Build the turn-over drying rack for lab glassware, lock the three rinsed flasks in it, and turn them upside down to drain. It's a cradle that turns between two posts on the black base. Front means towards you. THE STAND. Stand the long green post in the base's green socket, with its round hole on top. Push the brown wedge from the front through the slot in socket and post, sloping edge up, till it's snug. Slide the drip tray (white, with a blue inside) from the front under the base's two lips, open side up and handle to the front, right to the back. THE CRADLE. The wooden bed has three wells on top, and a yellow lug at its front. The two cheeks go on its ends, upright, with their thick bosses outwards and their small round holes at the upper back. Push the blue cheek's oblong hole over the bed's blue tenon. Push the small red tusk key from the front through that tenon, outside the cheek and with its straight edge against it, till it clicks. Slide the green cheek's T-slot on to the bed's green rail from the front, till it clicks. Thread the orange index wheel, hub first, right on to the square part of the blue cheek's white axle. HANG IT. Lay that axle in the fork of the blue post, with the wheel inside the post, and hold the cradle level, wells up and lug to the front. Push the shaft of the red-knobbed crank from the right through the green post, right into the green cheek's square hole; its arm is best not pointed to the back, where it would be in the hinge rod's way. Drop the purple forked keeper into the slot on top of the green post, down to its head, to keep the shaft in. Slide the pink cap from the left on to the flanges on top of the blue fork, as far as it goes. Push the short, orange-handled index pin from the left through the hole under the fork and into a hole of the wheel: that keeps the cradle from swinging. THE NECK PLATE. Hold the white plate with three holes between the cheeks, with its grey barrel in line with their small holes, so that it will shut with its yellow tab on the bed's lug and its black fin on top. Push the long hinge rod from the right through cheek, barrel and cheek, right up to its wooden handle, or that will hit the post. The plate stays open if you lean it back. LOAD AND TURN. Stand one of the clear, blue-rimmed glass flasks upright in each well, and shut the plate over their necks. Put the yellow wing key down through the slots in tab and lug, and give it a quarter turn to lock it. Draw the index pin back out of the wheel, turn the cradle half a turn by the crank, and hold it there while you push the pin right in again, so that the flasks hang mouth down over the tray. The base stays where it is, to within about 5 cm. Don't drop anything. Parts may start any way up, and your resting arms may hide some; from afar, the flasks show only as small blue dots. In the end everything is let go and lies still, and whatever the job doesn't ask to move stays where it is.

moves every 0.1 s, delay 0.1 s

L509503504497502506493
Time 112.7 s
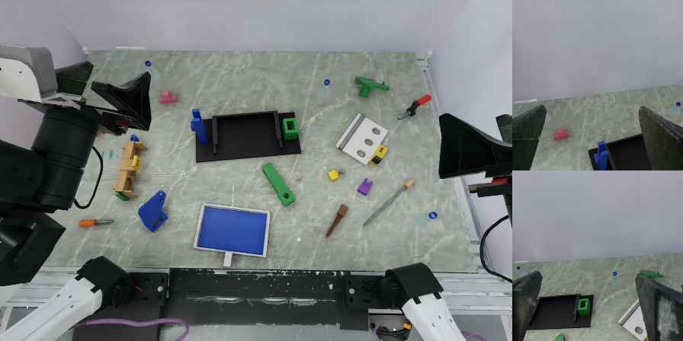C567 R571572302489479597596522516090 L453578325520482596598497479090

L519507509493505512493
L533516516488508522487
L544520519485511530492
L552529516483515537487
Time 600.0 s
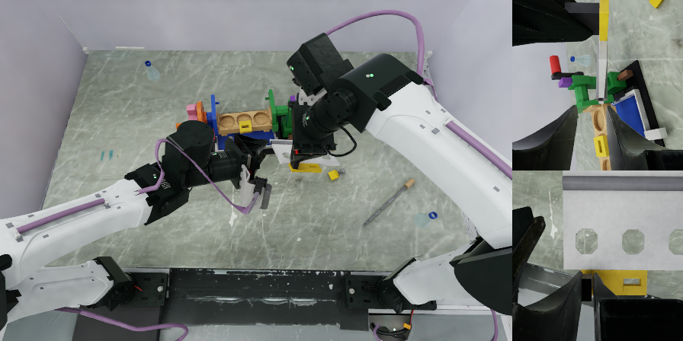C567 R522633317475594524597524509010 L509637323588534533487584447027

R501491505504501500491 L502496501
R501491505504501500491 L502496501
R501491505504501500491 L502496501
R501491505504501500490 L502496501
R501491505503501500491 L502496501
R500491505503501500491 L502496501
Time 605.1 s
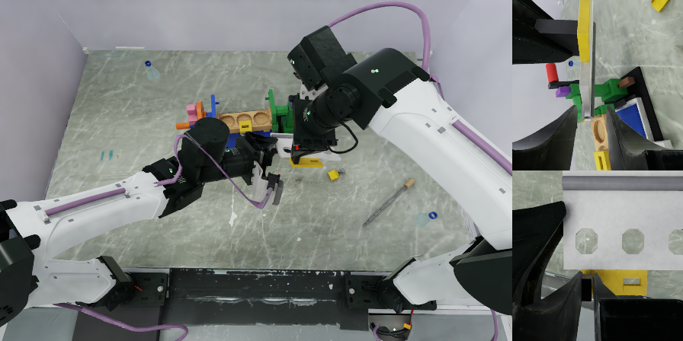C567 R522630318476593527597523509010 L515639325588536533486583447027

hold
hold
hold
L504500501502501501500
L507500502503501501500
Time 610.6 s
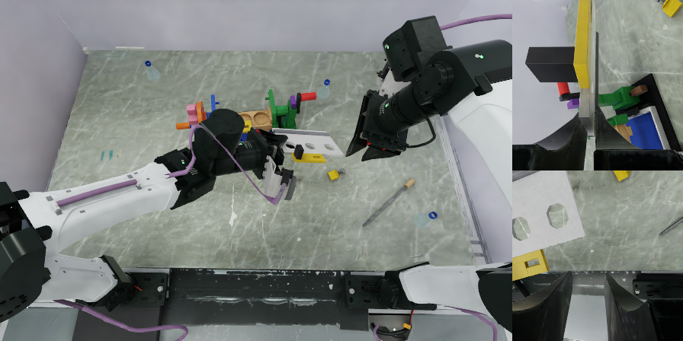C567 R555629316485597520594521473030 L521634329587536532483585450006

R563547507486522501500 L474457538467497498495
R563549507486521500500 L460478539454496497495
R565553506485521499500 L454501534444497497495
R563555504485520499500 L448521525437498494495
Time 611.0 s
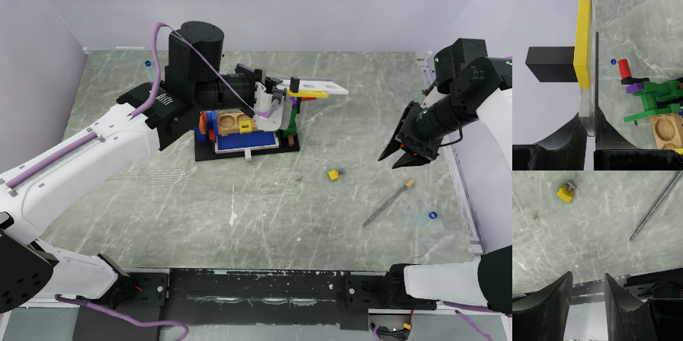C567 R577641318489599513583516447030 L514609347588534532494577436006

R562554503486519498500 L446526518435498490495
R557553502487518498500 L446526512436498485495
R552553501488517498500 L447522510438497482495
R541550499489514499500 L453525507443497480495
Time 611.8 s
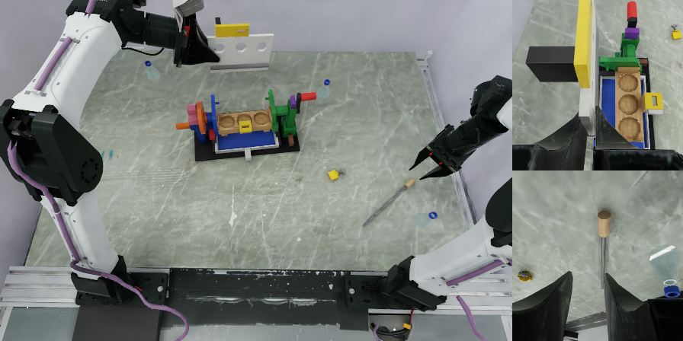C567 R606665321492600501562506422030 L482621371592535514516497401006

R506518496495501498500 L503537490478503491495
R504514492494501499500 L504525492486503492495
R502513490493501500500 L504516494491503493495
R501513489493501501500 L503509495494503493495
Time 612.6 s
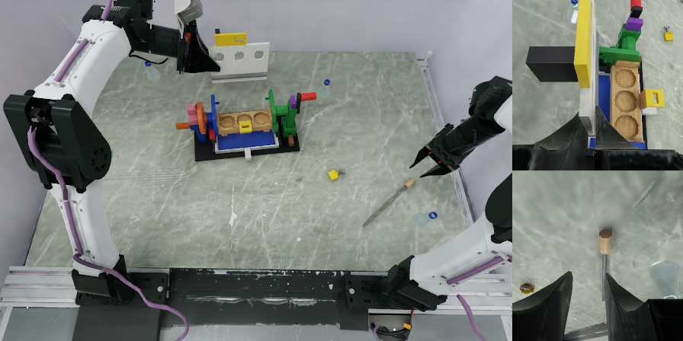C567 R608667324495600504562506422030 L482629373594533510516485402006

R500513488493501501500 L502508490491503494495
R500512489493501501500 L502507490491503494495
R500509491494501501500 L502507490491503494495
R501508492495501501500 L502507490491503494495
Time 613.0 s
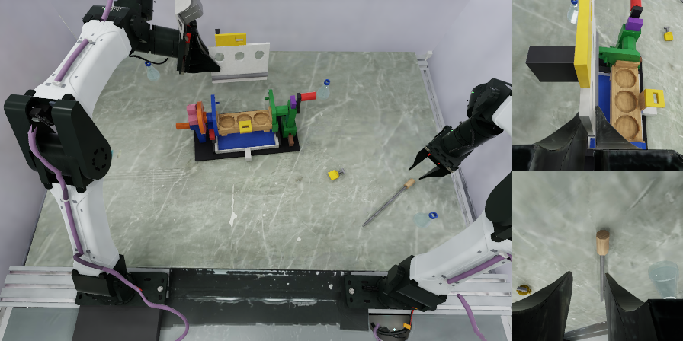C567 R607669323495600502562505422030 L482629373594533510516485402006

R501508492495501501500 L501507490491503494495
R501507492495501501500 L501507490491503494495
R501507492495501501500 L502507491492503495495
R500507492495501501500 L502506491492502495495
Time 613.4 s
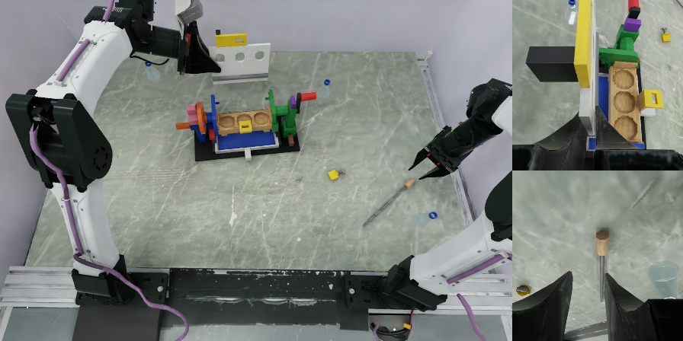C567 R607669323494600501562505422030 L482630373594532509515484402006

R501507492495501501500 L502504491493502496495
R501507492495501501500 L501504491493502496495
R501507492495501501500 L501504491493502496495
R500507492495501501500 L501504491493502496495
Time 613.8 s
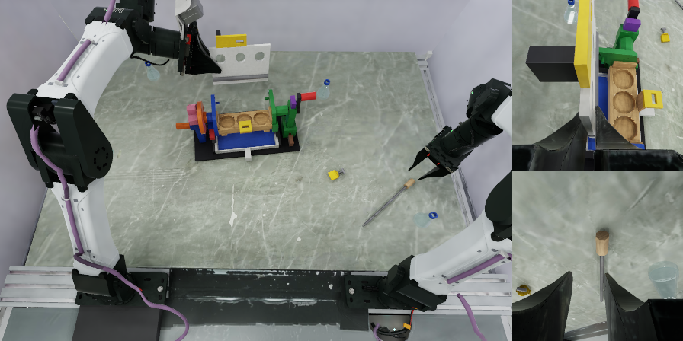C567 R607669323494600501562505422030 L482630373594532509515483403006

R501507492495501501500 L501504491493502496495
R500506493496501501500 L502504491493502496495
R501504494497501500500 L501504491493502496495
R500504494497501500500 L501504491494502496495
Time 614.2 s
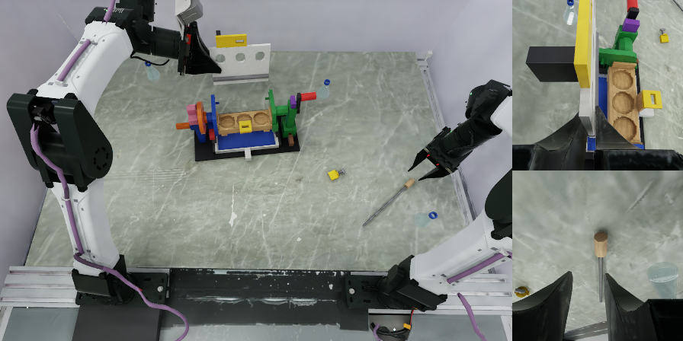C567 R608670322494600500562504422030 L482630373595531508514483403006

R500504494497501500500 L501505492494501497495
R500504494497501500500 L500505493494501497495
R500504494497501501500 L500503494495501498495
R500504493497501501500 L500501495496501497495
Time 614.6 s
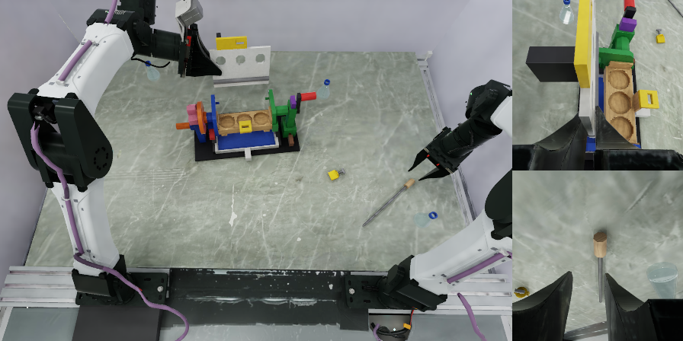C567 R608670322494600500562504422030 L483631372595531507514480403006

R499504494497501501500 L500501495496501497495
R499504494497501501500 L500501495496501497495
R499504494497501501500 L500501495496501498495
R499504494497501501500 L500501495496501498495
R499504494497501501500 L500501496497501498495
R499503494497501501500 L500502496497501498495
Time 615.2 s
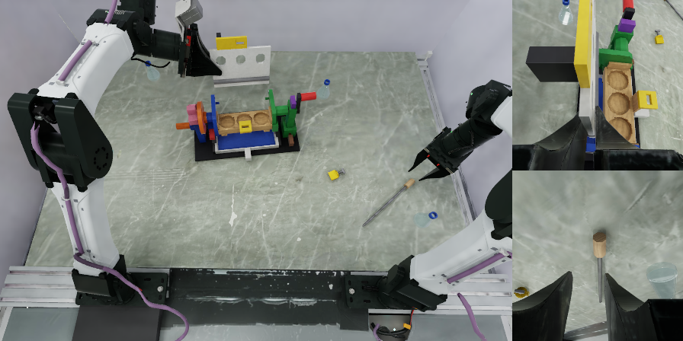C567 R608670322494600500562504422030 L483631372595530507513480403006

R499503495 L500502496497501498495
R499502497 L500502496497501498495
R499501498 L499502496497501498495
R500501498 L499502496497501499495
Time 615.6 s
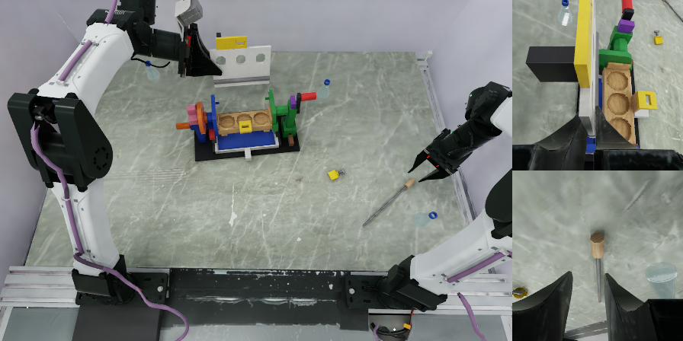C567 R608670322494600499562503421030 L483631371595530506513480403006

R500501498 L499503497497500499495
R500501498 L499503497497500499495
R500500498 L499503498
R500500498 L499502498
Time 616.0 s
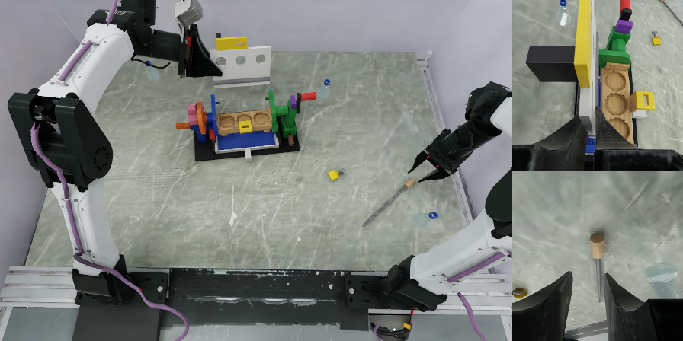C567 R608671322494600499562503421030 L483631371595529506513478403006

R500500498 L499501498
R499500498 L499501499
R500507497498500499500 L499501499
R501513497497499499500 L499501499
R502518496497499499500
R503518499498499498500
R504515501
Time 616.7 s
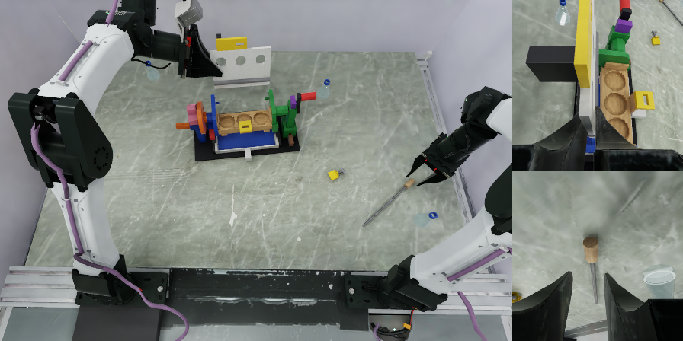C567 R608674320494600495562500421030 L483631371595529506513478403006

R504509503
R504508503501499498500
R503509502 L499501499
R503509502 L499502499
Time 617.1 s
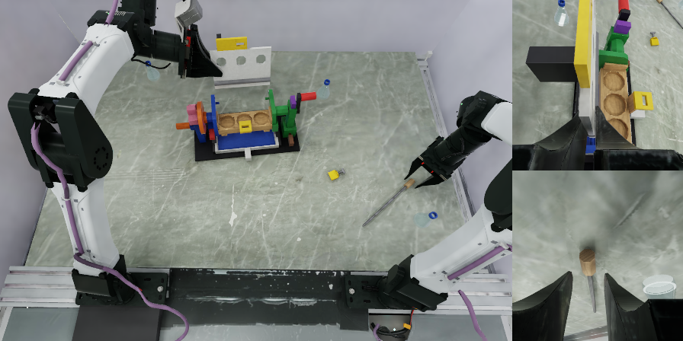C567 R608677320495600495562499421030 L483631371596529505512477403006

R502510501 L498501500
R502509502
R502506502 L498499501
R502504502 L499499501
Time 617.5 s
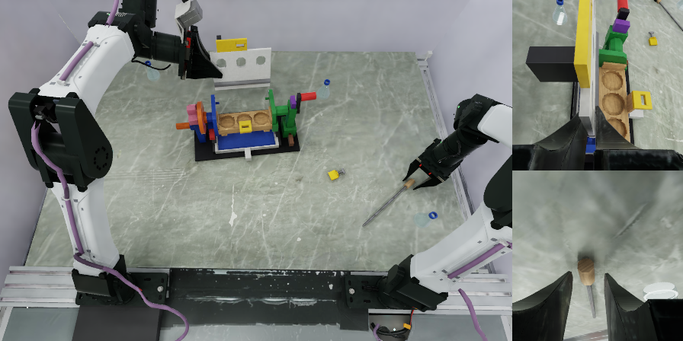C567 R608680319495600494562498421030 L483631370596529505512476404006

R502502502
R502501502
R502501502
R502501501
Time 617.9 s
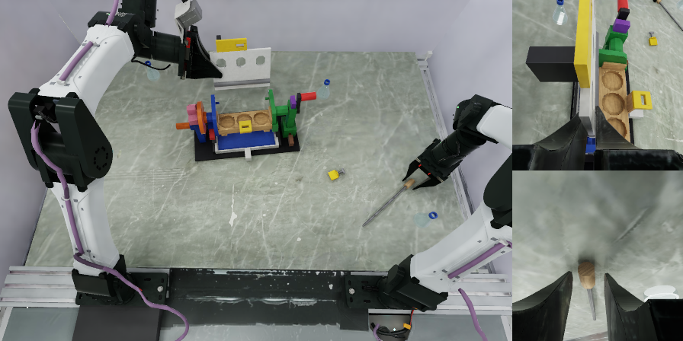C567 R609680320495600494562499421030 L483631370596529505512476404006

R502501501
R502501501
R501501501
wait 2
R502501502
R502501504501498499500
R502501503
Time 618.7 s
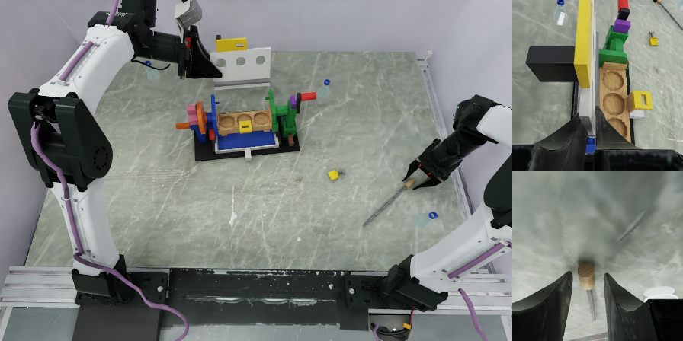C567 R609681320495600495562499422030 L483631370596528505512477404006

R502500504
R502499504
R501499503
R501499503
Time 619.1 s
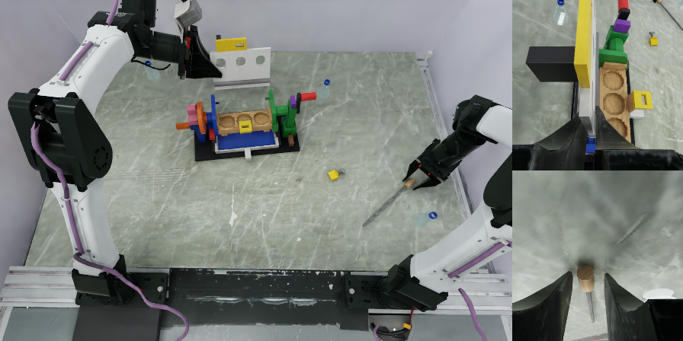C567 R609681320496600495563498422030 L483631370596528505512477404006

R501499503
R501499503
R501499503
R501499503
R501499503
R500499503
R500499503
R500499502
R500499502
R500499502
R500499502
R500499502
R500499502
R500499502
R500499502
R501499502
R501499502
R501499502
R501499502
R501499502
R501499502
R501499502
R501499502
R501499502
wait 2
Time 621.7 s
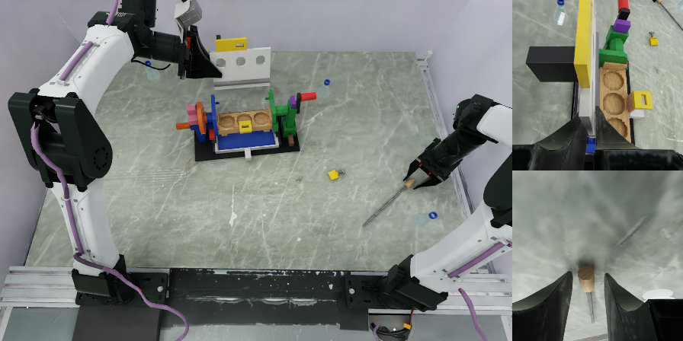C567 R609681320496600495563499422030 L483631370596528505512477404006

hold
R499500499500500500470
R499500499500500500470
R499501499500500500480
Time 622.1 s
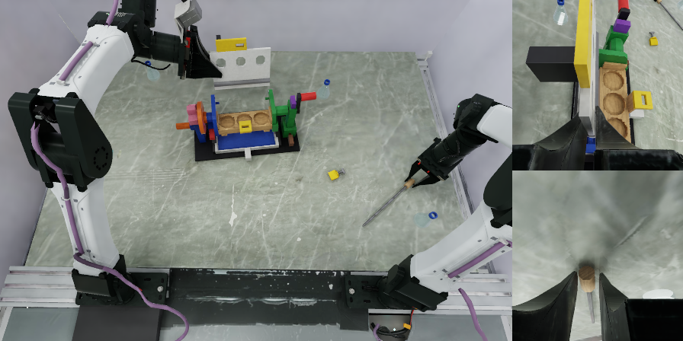C567 R609681320496600495563499422017 L483631370596528505512477404006

R500501499500500500487
R500500499500500500487
R499500499500500500487
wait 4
L499503501
L499507501
L498510501499500499495
L498514501
L498512501
